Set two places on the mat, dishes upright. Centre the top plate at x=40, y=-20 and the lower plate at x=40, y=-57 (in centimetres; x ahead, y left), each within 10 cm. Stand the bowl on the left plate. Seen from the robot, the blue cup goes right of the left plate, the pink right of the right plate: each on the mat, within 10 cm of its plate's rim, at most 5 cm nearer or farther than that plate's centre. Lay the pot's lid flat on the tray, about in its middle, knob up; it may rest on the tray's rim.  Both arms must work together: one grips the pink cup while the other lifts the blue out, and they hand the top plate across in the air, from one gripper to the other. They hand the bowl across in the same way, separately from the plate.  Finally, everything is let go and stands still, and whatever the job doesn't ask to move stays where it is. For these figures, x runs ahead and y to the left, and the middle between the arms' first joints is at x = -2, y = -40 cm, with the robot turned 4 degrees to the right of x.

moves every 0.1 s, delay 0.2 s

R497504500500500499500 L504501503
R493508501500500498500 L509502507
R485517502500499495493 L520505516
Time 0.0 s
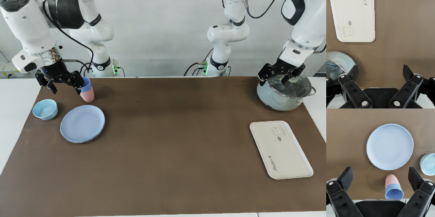C554 R409645373499600500400499501088e399587492 L611643385500600504400500491088e602587502

R478525503500498492493 L529508525
R481523502499498491493 L527507525
R478525504499498490492 L529506530498501500495
R479526505499498489492 L530506532497501499495
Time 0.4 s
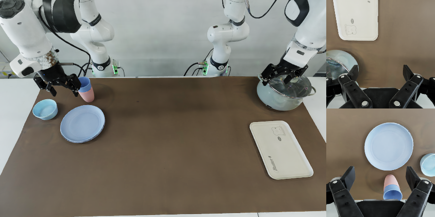C554 R404651373503600502400503501081e398587492 L617645389499600506401500490088e602586504

R477528506498497488492 L533508534496502499500
R483521506498498490500 L526507527496502499500
R482522506498498490493 L527508528497502499500
R481523506498497490493 L529508529497502499500
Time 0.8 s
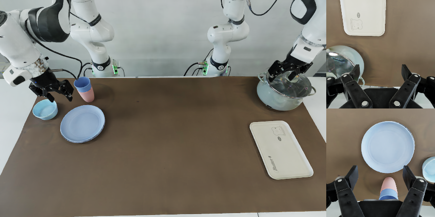C554 R396659374512599503401512500073e396587492 L626647397499600505401499489083e602586510

R478527506498497489493 L534510532497502498500
R482521504498498491500 L527508526497502498500
R481524502498498490492 L529508527497502498495
R481526501498498489492 L530508529497502498495
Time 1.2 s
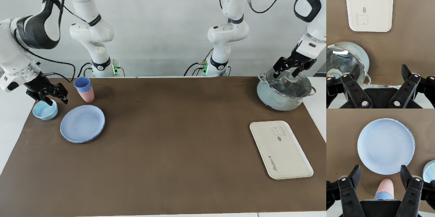C554 R390666377520598504402520499066e395587492 L635649404498600504401498489083e602586515

R477531500498498488492 L535509532497502497500
R481525499498498491500 L528507526497502497500
R480526498498498491493 L528507527497502498500
R480527498498498490493 L529507528497502498500
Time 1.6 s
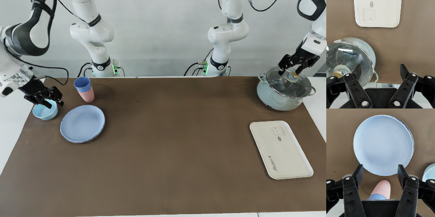C554 R383674378529596504404529497058e393588490 L644651411498600504401498489078e601586520

R477530499498498489493 L534509531498502497500
R481524498498498491500 L527507525498502497500
R480525499498498491492 L528507526497502497496
R480526499498498490492 L530508527497502497500
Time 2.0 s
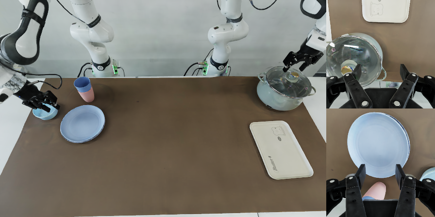C554 R377682379537593505407537496051e391589486 L652653418498600503401498489078e601586524

R477529499498498488492 L534509531497502498500
R481522499499498490500 L527507526498502498500
R480524500499498490493 L527507526498502498500
R480525498499498490493 L529508527498502497500
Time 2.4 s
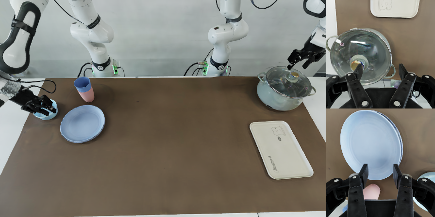C554 R370690380544589505411545495043e388591481 L661655425497600502401498488074e601586527

R478528497499498489493 L533509529497502497500
R482521496499498491500 L526508524497502497500
R490523495499498492500 L521515521497502498500
R499523495499498494500 L515520517498503497500
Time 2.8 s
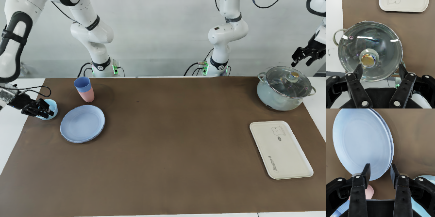C554 R364698382551586506415552494036e385594475 L670658432498600502401498488074e601587529

R504522495499498495500 L513523514498503497500
R505520495498499495500 L511522513498503497500
R504516495498499496500 L510518511498502498500
R504514495497499497500 L507515509498502498500
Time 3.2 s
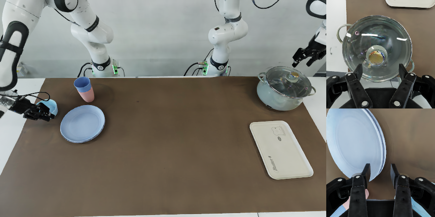C554 R364705382555583508417555494036e383597471 L675664436498600501401498488074e601587530

R505511495497500498500 L505512506499502497500
R505509494497500498500 L503511504499502497500
R507508495497500498500 L502510503499503497500
R507509495497500499500 L502510503499502497500
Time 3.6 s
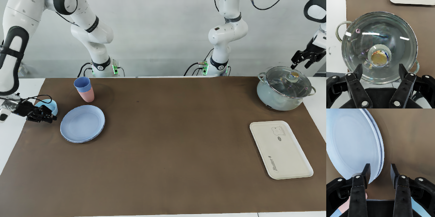C554 R365709382556582508418557494036e382598469 L676668437498600501401498488074e602587530

R507510496497500499500 L502511503499502497500
R506509496497500499500 L503509503499502498500
R505506496497500499500 L503506503499502498500
R504504496497500499500 L504503502499502498500
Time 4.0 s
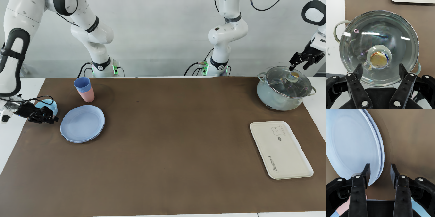C554 R366711382556582508418557494036e382598468 L675671438498600501401498488074e602587530

R503503496497500499500 L504502502498502497500
R503503496497500499500 L504502502498502497500
R503503496497500499500 L504502502499502497500
R503503496497500499500 L503501503499502498500
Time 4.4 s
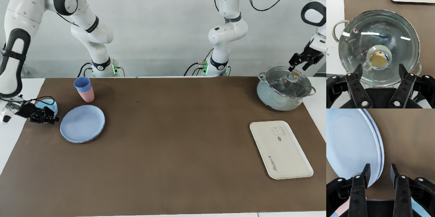C554 R367711382556582508418557493036e382598468 L675671438498600501401498488074e602587530

R502502498 L503501503499502498500
R501501499 L503501503499502498500
L503500503499502498500
L503500502499502498500
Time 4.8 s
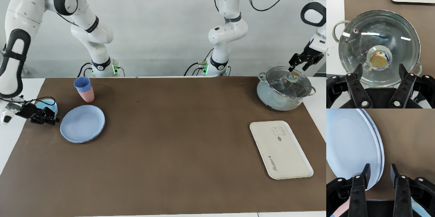C554 R367712382557582506418557492036e382598468 L676672438498600501401498488074e602587530

L503500502499502498500
L503500502499502498500
L503500502499502498500
L503500502499502498500
L503501502499502498500
L501501502
L499500502
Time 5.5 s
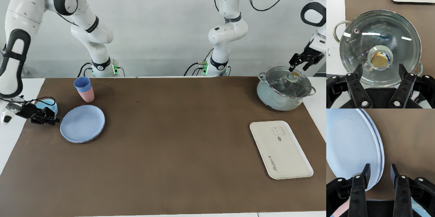C554 R367712381557582506418557492036e382598468 L676672438499600501401499489074e602587530

L498499502
L498499501
L498499501
L498499501
L498499501
L498499501
L498499501
hold
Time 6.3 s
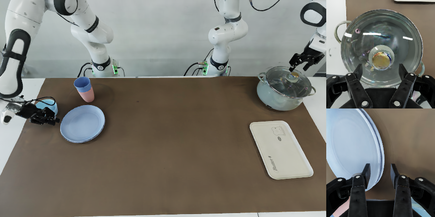C554 R367712381557582506418557492036e382598468 L677672438499600500401499490074e601587531

hold
hold
hold
hold
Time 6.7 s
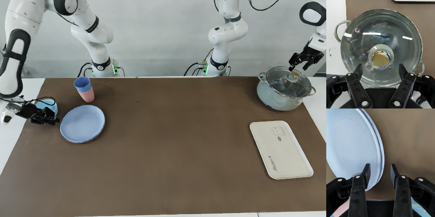C554 R367712381557582506418557492036e382598468 L676671439500600500400500490074e601587532

hold
R503503500 L502506494
R506507500 L503512490
R509511500 L503518491
R511513500 L503522492
R511514500 L503524494
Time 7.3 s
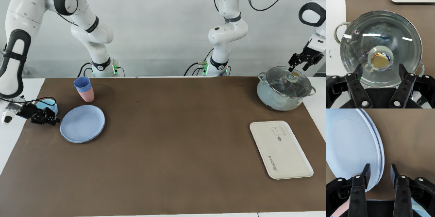C554 R368713381557582506418557492036e383598468 L676673437500600499400500491074e601587531

R510515500 L503524496
R509515499 L503518496
R509516499 L503511497
R506512498 L504506497
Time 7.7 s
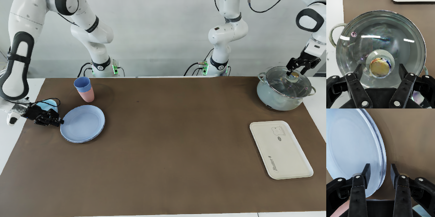C554 R372717382557582506418557492036e383598468 L676679437500600499400500491074e602587530

R504509498 L504503497
R501505498 L504503497501499501460
R500504497 L504504497501499501460
R500504497500500500464 L504504497501499501460
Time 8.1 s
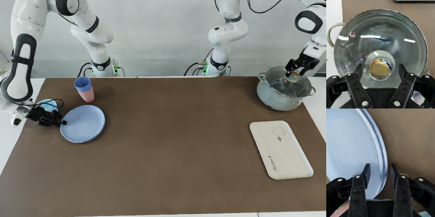C554 R373719382557582506418557492036e384599467 L676680437500600499400500491072e602587530

R500504497500500500464 L503504496501499500460
R500504498500500500465 L503493496501499501460
R501504498500500500481 L503482496501499501460
R501498499501499499492 L501469490501499501460
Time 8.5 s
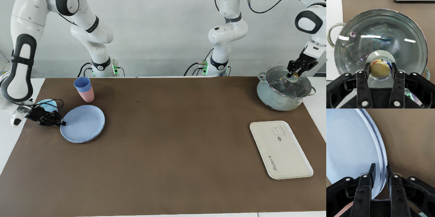C554 R373719382557582505418557492008e384599467 L676680437500600499400500491046e602587530

R501492499501499500492 L499456483
R501488499501499500492 L497450479
R504479500 L492459467
R507470501 L487473458501497501490
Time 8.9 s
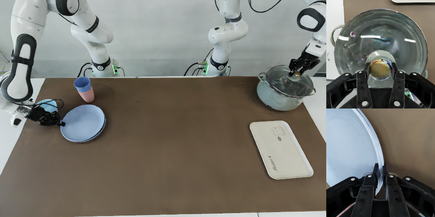C554 R373719382557582505418557492008e384598468 L676674435501600499400501492046e603587529

R510463502 L483485449501496502490
R509466504 L486493455502496503490
R517472508 L487496452502496503490
R525479513503500500493 L489496449501496503490
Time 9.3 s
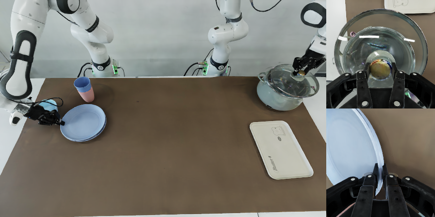C554 R375713381557582504419557490008e385597470 L672668425503600498400503494046e604586526

R534484517504500500493 L487495444501496503490
R530487517504500501493 L489493451500496503490
R531488516503501501493 L489494449500496503490
R532489515 L488495447500495503490
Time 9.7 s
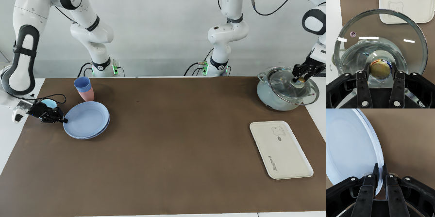C554 R383710382558581505419558490008e387595473 L668669414503600500400503494046e606586518

R535489516 L486495443500495503490
R529490514 L488495450500496503490
R531489513 L487496448500496504490
R533489513 L486497447500496504490
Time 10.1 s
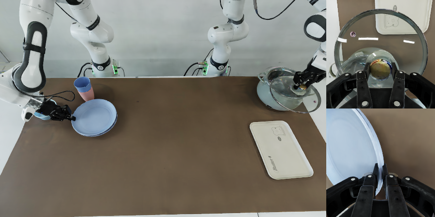C554 R392710386557582507419558490008e390592477 L665669403503600500400503494046e607586509

R537489513 L485497444500496504490
R531489511 L487497452500496504490
R532488511 L485498450501496504490
R533488511 L485498449501496504490
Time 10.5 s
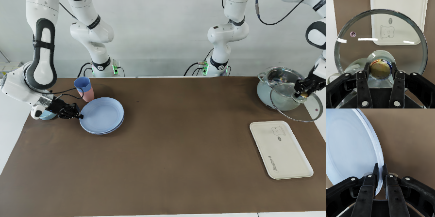C554 R401710388557582507419557490008e392591481 L661670391503600499400503494046e609587501

R537488512 L483498445501496504490
R531488510 L485497453501496504490
R532488511 L484501452501496505490
R533488511 L484504451502496505490
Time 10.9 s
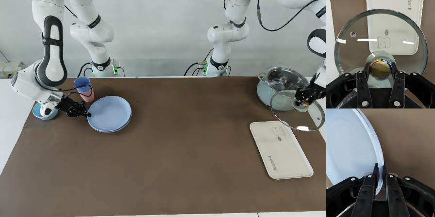C554 R410710391557582507419557490008e394589485 L658670379504600498400504494046e610590492

R537488512 L482506447502496505490
R531488510 L485505455502496505490
R532488511 L485514457501496505490
R534488511 L487523459501496505490
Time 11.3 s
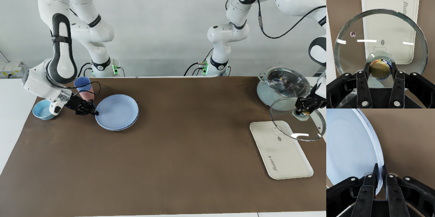C554 R419709394557582507419557490008e396588488 L654672368504600499400504494046e611593482

R537488511 L486530460501496505490
R531488509 L489525465500496505490
R531489510 L491530469500496504490
R532490510 L493535475499495504490
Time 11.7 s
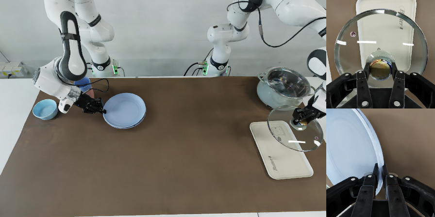C554 R429709396557582507419557490008e398587490 L651679360504600500400504494046e611598474

R536492511 L494542478499495504490
R530492509 L495535482499495505490
R524499507 L494538487499496505490
R517504505 L494537491499496505490
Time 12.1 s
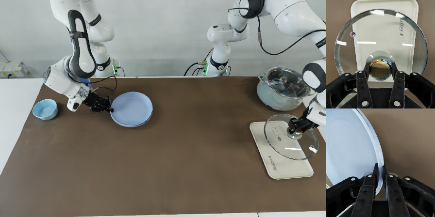C554 R438710399557582507419557490008e399587492 L650690355504600501400504494046e612601469

R513508503 L494535493499496505490
R511509502 L494532494499496505490
R511509499 L494527495499496505490
R509508497 L495523495499496505490
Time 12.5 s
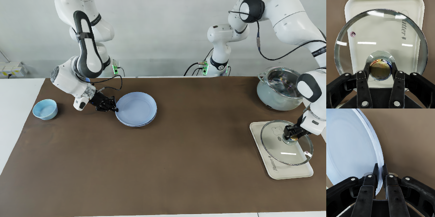C554 R441713401556582506418557492008e400587492 L650700354504600501400504494046e613604465

R508508495 L495519495499495505490
R506507494 L495516495499495505490
R506506494 L495514495499495505490
R506505494 L495514495499495505490
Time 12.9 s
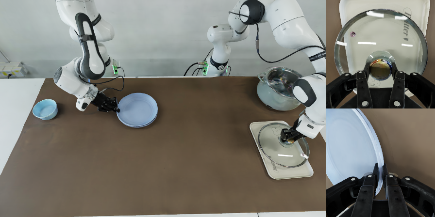C554 R442716402556582506418557493008e401587491 L650705354504600501400504494046e613605464

R506505495 L495514495499495505490
R506506495 L495514495499496505490
R506506495 L495512495499496505490
R505505495 L495509495499496505490
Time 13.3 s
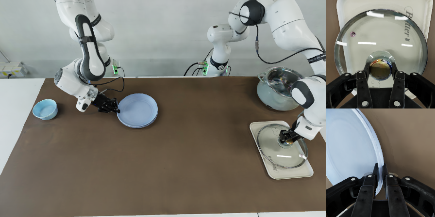C554 R442717402557582506418557493007e401588490 L650708354504600501400504494046e613606463

R505504495 L495506495499495505490
R505504495 L495505495499495505490
R505504495 L495504495499495505490
R505504495 L495504495499495505490
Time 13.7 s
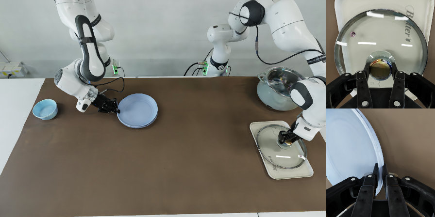C554 R442718402557582506418557493007e401588490 L650709354504600501400504494046e613606463

R505504495 L495504495499495505490
R505503495 L495504495499495505490
R505502496 L495504495499495505490
R504501497 L497504495499496504490
R502500498 L499504496499497503490
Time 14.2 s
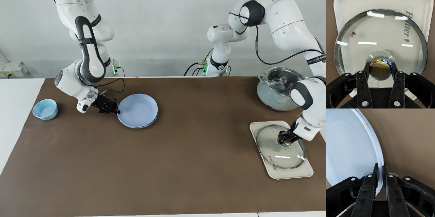C554 R443719401557582506419557492008e401588488 L649709354502600501400502492046e613606463

L499503496
R500498500 L498502495
R500498500 L498502496
R500498500 L498502496
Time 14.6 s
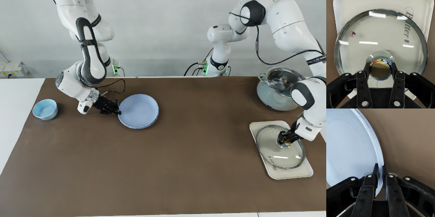C554 R443719401557582506419558492008e401588487 L650709354501600500400501490046e614606463

R500498500 L498502496
R500498500 L498502496
R500498500 L498502496
R500498500 L498502496
R500498500 L498502496
R500498500 L498502496
R500498500 L498502497
R500498500 L498503497
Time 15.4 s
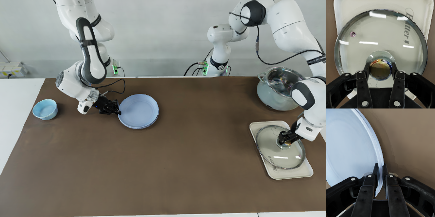C554 R443719401557582506419557492008e401588487 L649709354500600500401500489046e614606463

R500498500 L498503497
R500498500 L498503497
R500498500500501500514 L498503497500501500522
R499498500500501500514 L498503497500501500522
R499498500500500500514 L498503497500501500522
R499498501500500500505 L500503499501501500514
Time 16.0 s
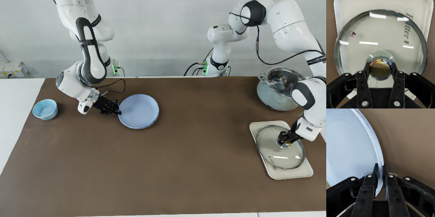C554 R444719400557582506419558492017e401588487 L649709353500600499401500489053e614606463

R499498502 L504503501
R498499502 L505502502
R498499502 L505502503
R498499502 L505501504
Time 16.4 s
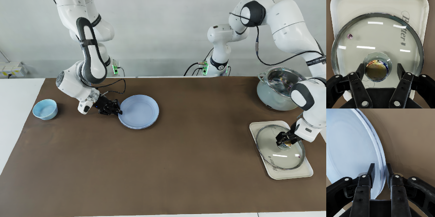C554 R444719400557582506419557492022e401588487 L648710352499600499401499490068e614607462

R498499502 L505501504
R498499502 L505501504
R498499502 L505501504
R498499502 L504501504
R500500503 L504490505
R502500504 L504479504
R502500504 L493470509501502500500
R502500504 L482464515501504501500
R502500503 L476465520501505501500
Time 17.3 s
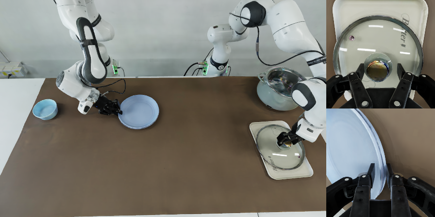C554 R444719400557582506419557492022e401588487 L648707350499600498401499490068e614606463

R501500503 L466475526501507502493
R501500503 L459487531501508502493
R501500503 L453497536501510503493
R501500503 L462501534501509502500
